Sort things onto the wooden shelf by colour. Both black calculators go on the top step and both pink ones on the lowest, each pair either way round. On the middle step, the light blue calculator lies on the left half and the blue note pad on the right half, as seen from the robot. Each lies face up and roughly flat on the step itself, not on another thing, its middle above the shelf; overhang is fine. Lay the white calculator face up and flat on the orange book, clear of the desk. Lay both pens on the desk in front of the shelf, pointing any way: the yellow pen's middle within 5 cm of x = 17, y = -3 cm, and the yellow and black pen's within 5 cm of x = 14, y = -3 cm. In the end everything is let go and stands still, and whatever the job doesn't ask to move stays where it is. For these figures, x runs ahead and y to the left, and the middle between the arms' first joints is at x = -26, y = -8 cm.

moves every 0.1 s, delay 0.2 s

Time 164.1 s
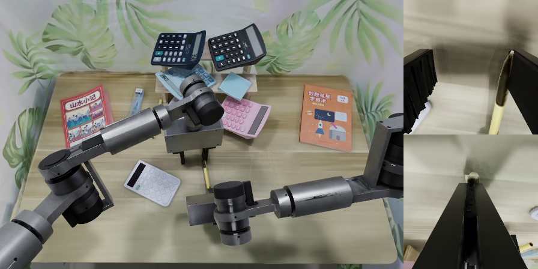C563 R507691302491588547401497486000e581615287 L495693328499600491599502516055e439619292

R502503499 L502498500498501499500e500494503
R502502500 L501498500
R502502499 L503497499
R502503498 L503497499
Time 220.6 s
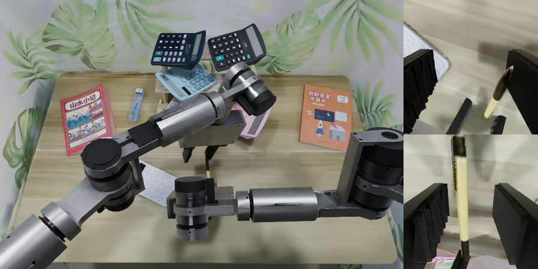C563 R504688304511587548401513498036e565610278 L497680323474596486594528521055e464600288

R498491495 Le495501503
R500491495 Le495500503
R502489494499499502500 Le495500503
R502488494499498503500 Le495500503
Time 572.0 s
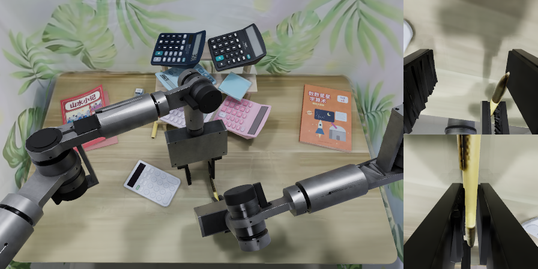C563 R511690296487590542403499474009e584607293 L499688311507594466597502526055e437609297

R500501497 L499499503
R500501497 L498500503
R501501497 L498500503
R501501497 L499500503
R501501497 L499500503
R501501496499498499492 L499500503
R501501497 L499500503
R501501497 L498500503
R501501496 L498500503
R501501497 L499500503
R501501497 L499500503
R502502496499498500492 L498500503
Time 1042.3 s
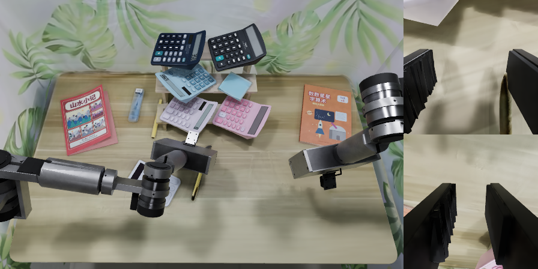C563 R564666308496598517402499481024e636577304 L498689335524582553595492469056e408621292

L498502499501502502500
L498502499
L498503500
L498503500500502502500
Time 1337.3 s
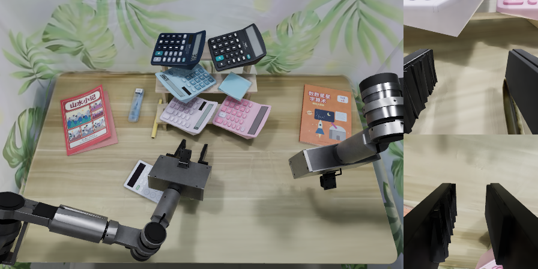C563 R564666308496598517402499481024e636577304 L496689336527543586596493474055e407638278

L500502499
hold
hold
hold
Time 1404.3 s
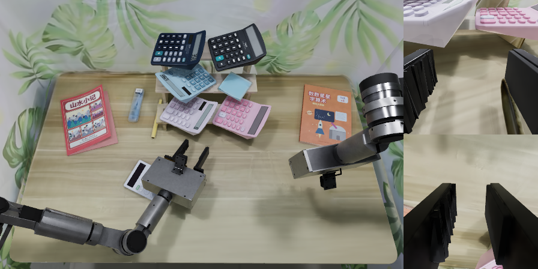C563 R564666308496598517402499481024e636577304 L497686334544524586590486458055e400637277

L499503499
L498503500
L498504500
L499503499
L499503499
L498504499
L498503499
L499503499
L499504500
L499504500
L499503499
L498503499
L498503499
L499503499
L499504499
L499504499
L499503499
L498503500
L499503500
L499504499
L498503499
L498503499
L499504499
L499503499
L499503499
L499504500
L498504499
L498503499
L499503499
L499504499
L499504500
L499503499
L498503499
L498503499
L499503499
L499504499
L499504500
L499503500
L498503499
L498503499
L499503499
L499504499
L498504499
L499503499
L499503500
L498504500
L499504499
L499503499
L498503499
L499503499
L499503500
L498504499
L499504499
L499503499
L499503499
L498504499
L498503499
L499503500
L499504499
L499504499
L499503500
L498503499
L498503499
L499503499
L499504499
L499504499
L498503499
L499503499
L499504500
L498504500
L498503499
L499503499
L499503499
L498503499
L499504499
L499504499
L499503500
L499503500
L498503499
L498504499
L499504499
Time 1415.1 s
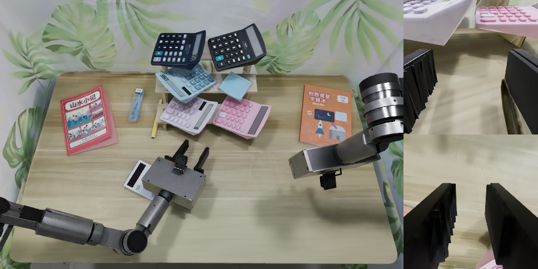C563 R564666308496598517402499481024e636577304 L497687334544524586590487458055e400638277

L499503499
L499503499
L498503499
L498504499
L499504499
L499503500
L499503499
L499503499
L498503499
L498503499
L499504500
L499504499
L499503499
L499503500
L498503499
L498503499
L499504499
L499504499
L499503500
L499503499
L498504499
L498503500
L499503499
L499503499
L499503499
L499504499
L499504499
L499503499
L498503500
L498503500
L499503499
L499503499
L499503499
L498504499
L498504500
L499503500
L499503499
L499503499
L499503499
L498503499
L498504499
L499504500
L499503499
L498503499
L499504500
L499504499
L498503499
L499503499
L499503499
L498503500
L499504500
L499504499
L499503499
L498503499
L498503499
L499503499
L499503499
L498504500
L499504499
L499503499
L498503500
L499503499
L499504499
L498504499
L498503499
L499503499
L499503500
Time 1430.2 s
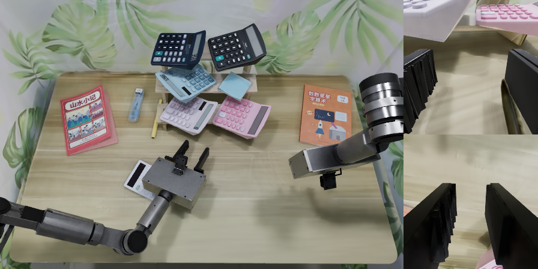C563 R564666308496598517402499481024e636577304 L498688335544524586590486458055e400638277

L499503499
L498503499
L498503499
L499503500
L499503500
L498503499
L498502499502501502500
L499501499
L499501499502500501500
L498502499
L498502499501501502500
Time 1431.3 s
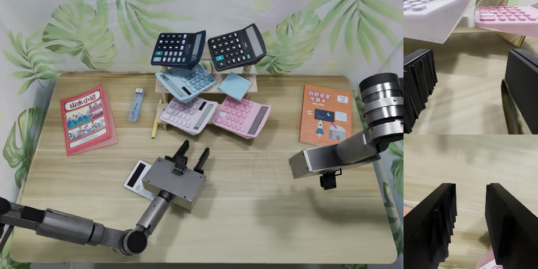C563 R564666308496598517402499481024e636577304 L498687334545523587589487457055e400638276

L499501499502501502500
L499501499
L498502499502500501500
L498502500
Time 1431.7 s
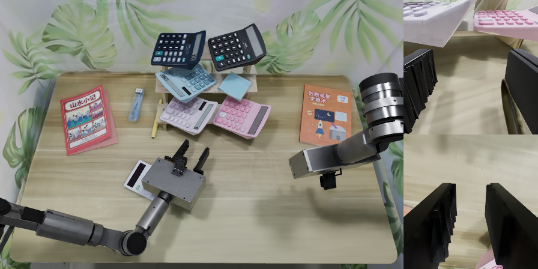C563 R564666308496598517402499481024e636577304 L498686334545521587589487457055e400638276

L499502500
L499503499
L499503499
L498503500
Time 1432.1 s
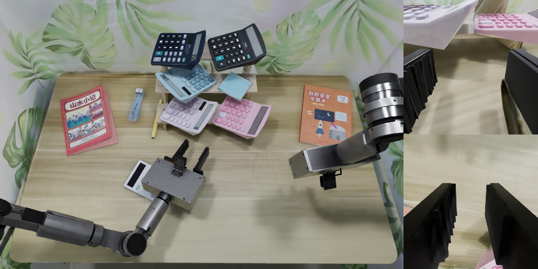C563 R564666308496598517402499481024e636577304 L497686334545519587589486457055e400639276

L498503500
L499503499
L499503499
L499503500
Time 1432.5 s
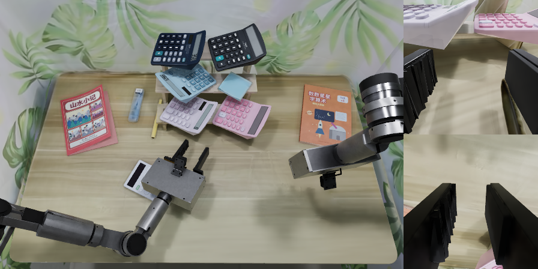C563 R564666308496598517402499481024e636577304 L497686334545519587589486457055e400639276

L499503500
L499503499
L498503499
L498503500
L499503500
L499504499
L499503499
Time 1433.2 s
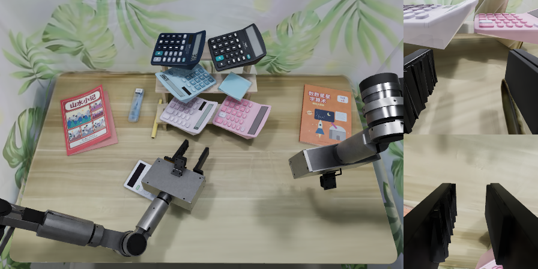C563 R564666308496598517402499481024e636577304 L497686334545519587589486457055e400639276

L499503500
L498504500
L499503499
L499503499
L498503500
L499503500
L499503499
L498503499
L498503500
L499503500
L499504499
L499503499
L499503500
L498503500
L498503499
L499503499
L499503500
L499504500
L499504499
L498503499
L498503500
L499503499
L499503499
L499504500
L499503500
L499503499
L498503499
L498503499
L499504500
L499504500
L498503499
L498503499
L499503500
L499503500
L498503499
L499503499
L499504499
L498504500
L499503500
L499503499
L498503499
L498503500
L499503500
L499504499
L498504499
L498503499
L499503499
L499503500
L499503500
L499504499
L498504499
L498503499
L499503500
L499503500
L499503499
L499504499
L498503499
L498503500
L499504500
L499503499
L499503499
L498503500
L498503500
L499503499
L499503499
L498504500
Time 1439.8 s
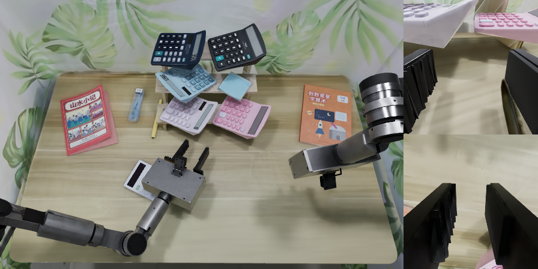C563 R564666308496598517402499481024e636577304 L497686334545519587589486457055e401639276

L499504499
L499503499
L498503500
L498503500
L499503499
L499504499
L498504500
L499503500
L499503499
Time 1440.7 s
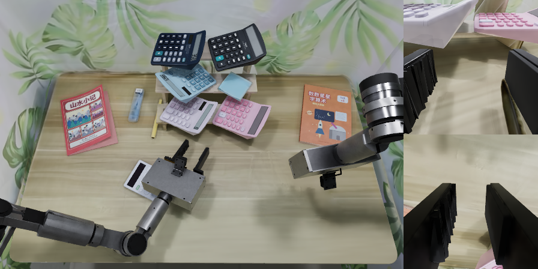C563 R564666308496598517402499481024e636577304 L497686334545519587589486457055e401639276

L498503499
L498503500
L499504499
L499503499
L498503500
L499503500
L499503499
L498504499
L498504500
L499503499
L499503499
L499503500
L499503499
L498504499
L498503500
L499503500
L499503499
L498503499
L498504500
L499504500
L499503499
L499503499
L498503499
L499503499
L499503500
L499503499
L499503499
L499503499
L499504499
L499504500
L498503499
L498503499
L499503499
L499503499
L499504499
L499503500
L499503500
L499504499
L498503499
L498503499
L499503499
L499503499
L499504499
L499504499
L499503499
L499503500
L499503500
L498503499
L499503499
L499503499
L498504499
L499503499
L499503499
L499504499
L499504500
L499503500
L499503499
L498503499
L499503499
L499503499
L498503499
L499504499
L499504499
L499503499
L499503500
L499504500
L499503499
L499503499
L499503499
L498503499
L498503500
L499504499
L499504499
L499503499
L499503499
L499503499
L499503499
L499504499
L499503499
L499503498
L499504498501499502500
L500503498
L500504497
L499504497500499503500
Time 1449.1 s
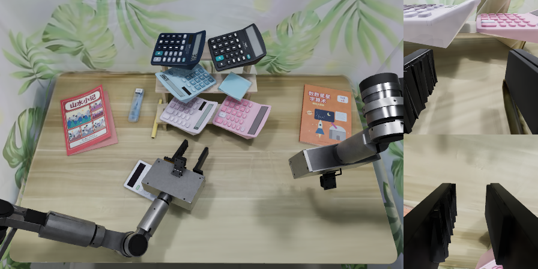C563 R564666308496598517402499481024e636577304 L497686335544518588590487458055e401639275

L499504496
L499504496
L500504497500499502500
L500504497
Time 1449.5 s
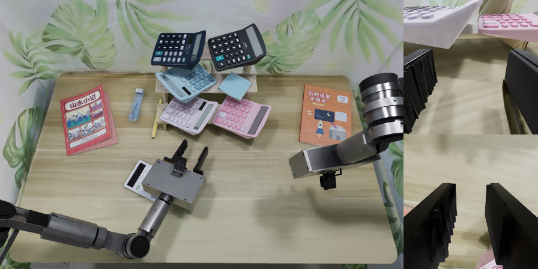C563 R564666308496598517402499481024e636577304 L497686334542518589591488460055e402640275

L500504496
L500504496500499501500
L500504497
L500505497
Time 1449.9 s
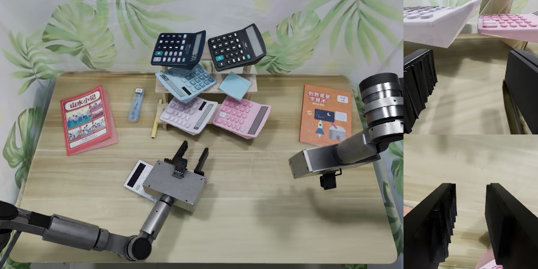C563 R564666308496598517402499481024e636577304 L497686334540518590591488461055e403641274

L500505497499499502500
L500504497
L500504496
L500504497500499502500
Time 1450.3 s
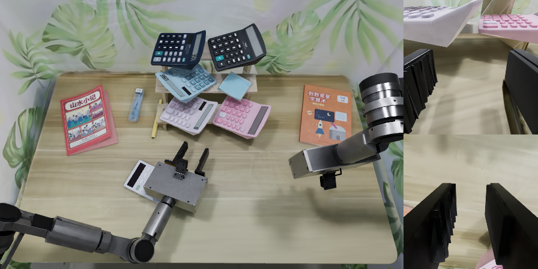C563 R564666308496598517402499481024e636577304 L497686333539518590592487463055e404642274

L500504497
L501504497
L500504498
L500504497500499502500
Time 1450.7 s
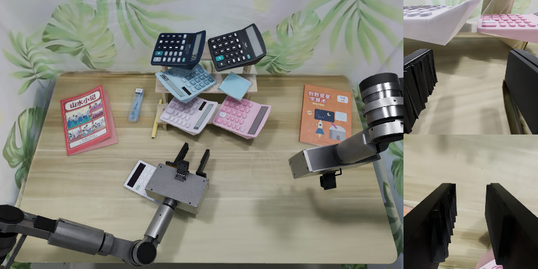C563 R564666308496598517402499481024e636577304 L498686332538518591592487464055e405642273

L500504497
L500504496
L500504497500499502500
L500504497
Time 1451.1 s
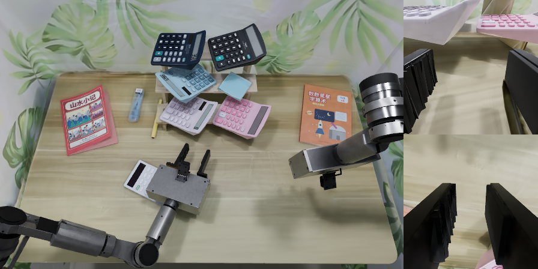C563 R564666308496598517402499481024e636577304 L498686332537518591593487465055e406643272

L500505496
L500505497499499502500
L500504498
L500504498
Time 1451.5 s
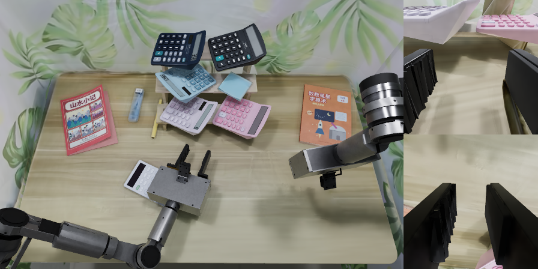C563 R564666308496598517402499481024e636577304 L498686331535517592593487467055e407644272

L499504498
L499504498
L500500500500500500500
hold
L499502499
L499501499
L499500500
L500500500
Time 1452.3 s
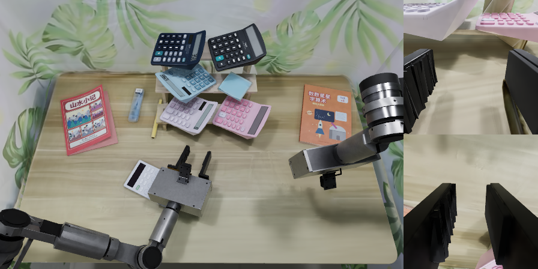C563 R564666308496598517402499481024e636577304 L499687331535518592593486467055e408644272

L500500500
L499499500
hold
hold
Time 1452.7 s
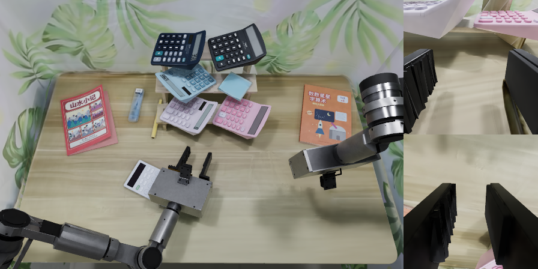C563 R564666308496598517402499481024e636577304 L499687330535520591593487467055e408644272

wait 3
L501500500
L501501501500501500500
L501501502500502500500
L501500502
L501500501500502500500
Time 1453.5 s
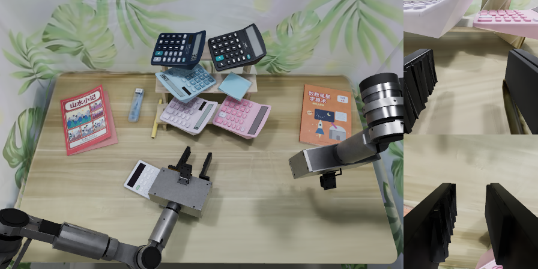C563 R564666308496598517402499481024e636577304 L499687330536520591593487466055e407644272

L501501501
L500501502500501501500
L501501501500502501500
L501501501
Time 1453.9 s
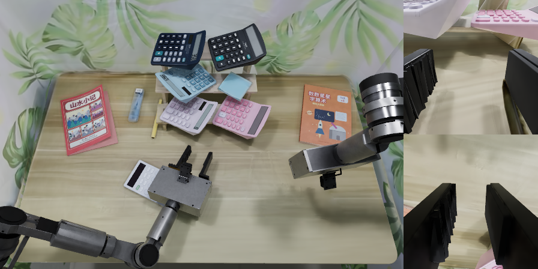C563 R564666308496598517402499481024e636577304 L500687331539520590592487463055e406643273

L500501502501502500500
L501501501
L500501501500502501500
L500502501
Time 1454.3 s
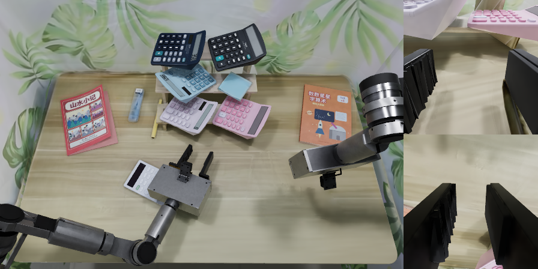C563 R564666308496598517402499481024e636577304 L500687331541519589591486461055e405642274

L500501502
L501501502501502501500
L501502501
L500502501500502501500
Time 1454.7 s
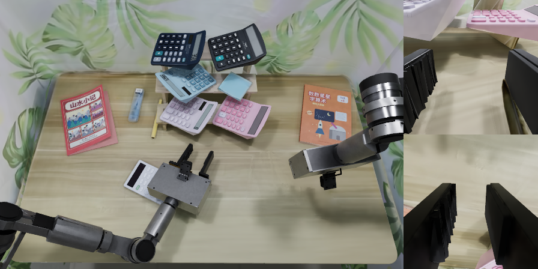C563 R564666308496598517402499481024e636577304 L501687332543519588590486459055e405641274

L500502501
L500501502501502502500
L500502501
L500502502500501502500
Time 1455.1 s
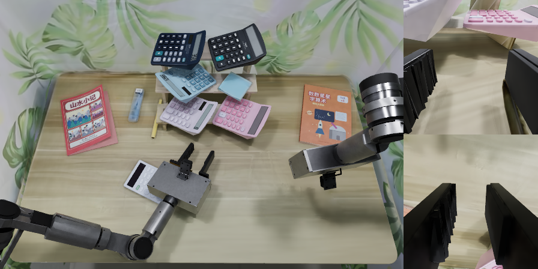C563 R564666308496598517402499481024e636577304 L501687332546519587589485456055e404640275

L500502501500502502500
L500502501
L500501502501502501500
L500501502
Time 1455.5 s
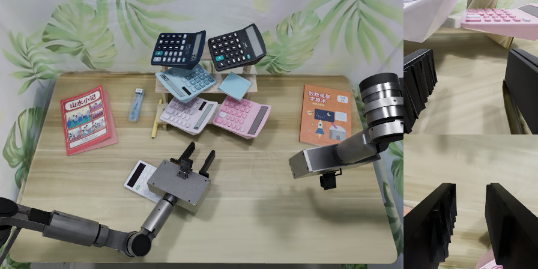C563 R564666308496598517402499481024e636577304 L502687333548519586588485454055e403639276

L500502502501502502500
L500502501501502502500
L500501501
L499502501
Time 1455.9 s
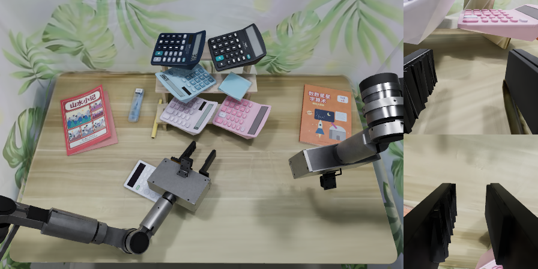C563 R564666308496598517402499481024e636577304 L503687333550519584586485452055e402638277

L499502501
L500502500
L499502500
L499502500
L499502500
L499502500
L499502500
L499502500
L499503500
L499503500
L499502500
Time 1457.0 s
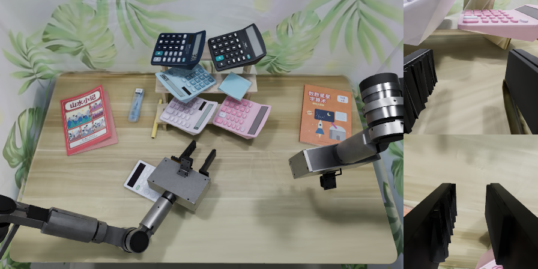C563 R564666308496598517402499481024e636577304 L503687334551518584586485452055e402638277

L499502500
L499502500
L499502500
L499502500500499502500
L498503499
L499503499501498502500
L499502499
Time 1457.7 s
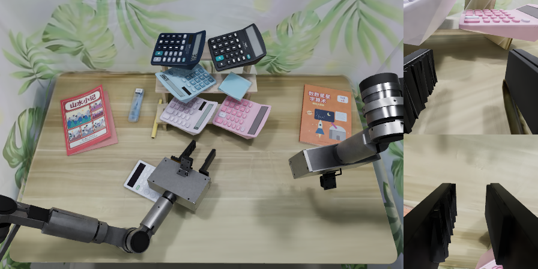C563 R564666308496598517402499481024e636577304 L502687334550519585587485453055e403639277

L499502499500498502500
L499503499
L500503498500499501500
L499503499500498501500
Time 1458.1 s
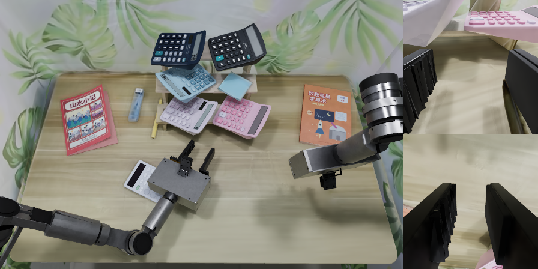C563 R564666308496598517402499481024e636577304 L501687334546518587589486456055e404639276

L499503499500498502500
L499502499500498502500
L499502498
L500503498500498501500
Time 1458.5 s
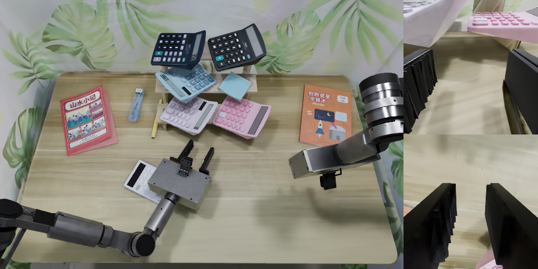C563 R564666308496598517402499481024e636577304 L501687335543518588590487459055e405640275

L500503499
L500503498500498501500
L501516493499498503500e509508492
L502503497500498501500
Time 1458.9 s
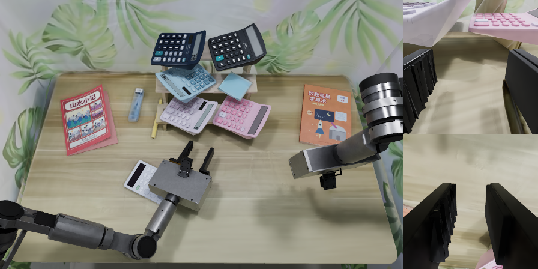C563 R564666308496598517402499481024e636577304 L500687335541518589591486461055e405641275

L502519491498498504500e509509491
L502513492498499502500e505507492
L503521489498498504500e510510489
L501506496
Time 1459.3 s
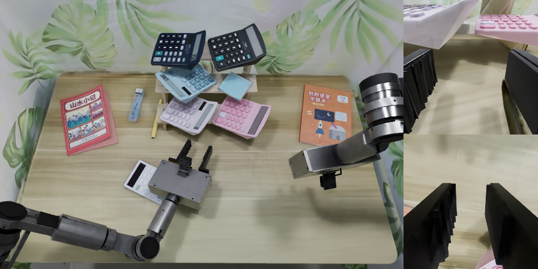C563 R564666308496598517402499481024e636577304 L499686336537518591593486465055e407642274

L502522489498499505500e510508491
L505522486498499505500e512510489
L504506493499498501500
L503525487497499506500e509508490
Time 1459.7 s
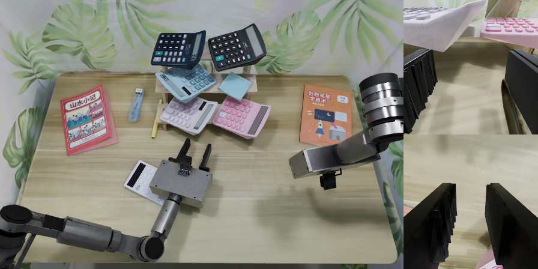C563 R564666308496598517402499481024e636577304 L499686336535517592593486467055e409643273

L506527482496501505500e508509489
L501522490498501505500e504505493
L502508495
L510532479496503506500e508509490
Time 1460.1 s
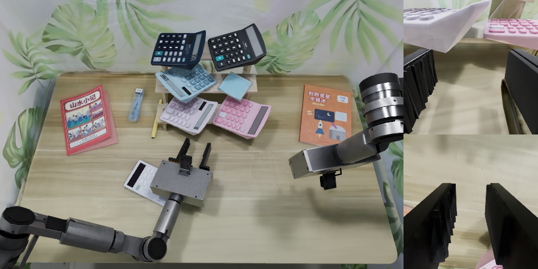C563 R564666308496598517402499481024e636577304 L498685337532516593594485470055e410643273

L505507492
L500500500500500500500e507509489
L494477513503498495500
L495490509501498498500e507502499
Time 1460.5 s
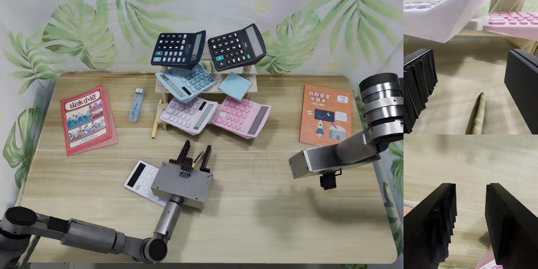C563 R564666308496598517402499481024e636577304 L499688335533518593594487469055e411644272

Le511503498
Le511503498
Le510503498
Le510503498
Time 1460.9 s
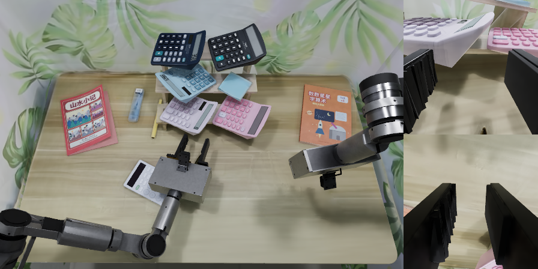C563 R564666308496598517402499481024e636577304 L497683339531515594595485471055e408644272

L499494493495500501500
L497488487490500503500
L494487487488499504500
L492488489487499504500
L491488490486499503500
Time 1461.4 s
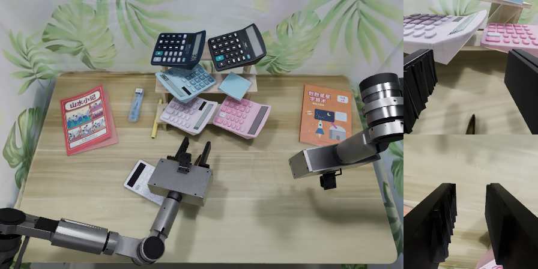C563 R564666308496598517402499481024e636577304 L497680334531525592595485472055e406643272

L489488491486499504500
L487488492485499504500
L486489493485499504500
L488490495487500504500
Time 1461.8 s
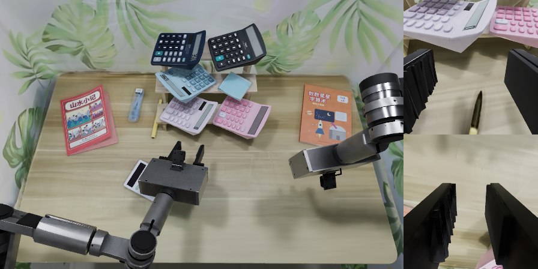C563 R564666308496598517402499481024e636577304 L492676329527547584596486477055e402640274

L489492497489500503500
L490493498490499503500e500500500
L490494498490499503500e502502499
L490494498489499502500
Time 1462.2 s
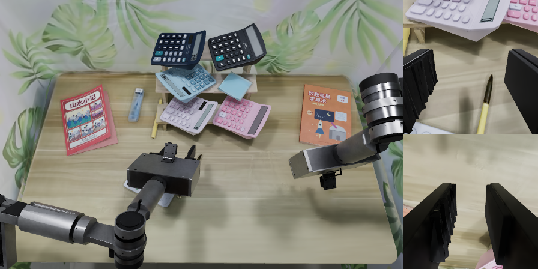C563 R564666308496598517402499481024e636577304 L486673327522564573597489481055e400637278

L490494499490500503500
L490494500490500503500
L490495501489499503500e505498504
L491495502490499503500e507500503
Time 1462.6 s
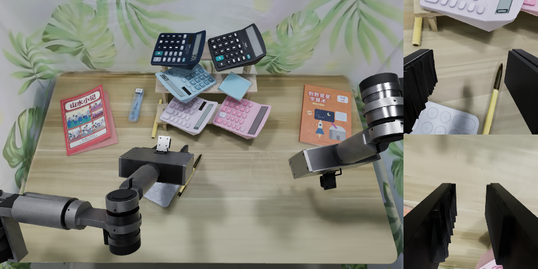C563 R564666308496598517402499481024e636577304 L482671326518577562598490483055e401635280

L496497500495499501500
L496497501496500501500
L493498501492500502500
L493496502492499502500
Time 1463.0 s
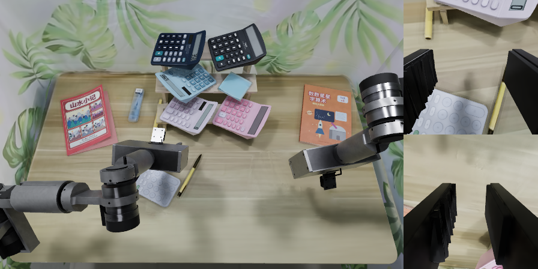C563 R564666308496598517402499481024e636577304 L478670326514584552599492485055e402634282

L494496502494499502500
L495497503494500502500e506500502
L495498503494500501500e507501501
L497498501494499501500
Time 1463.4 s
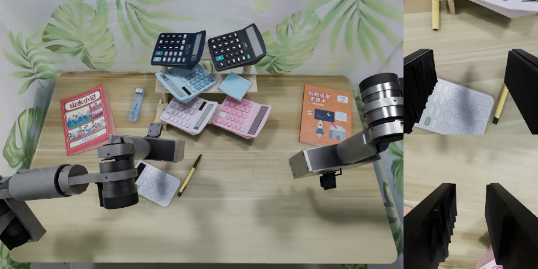C563 R564666308496598517402499481024e636577304 L475669327511590543599495487055e404632284

L496498501495499502500
L497498502496500501500
L498499502497500501500
L498499502497500501500
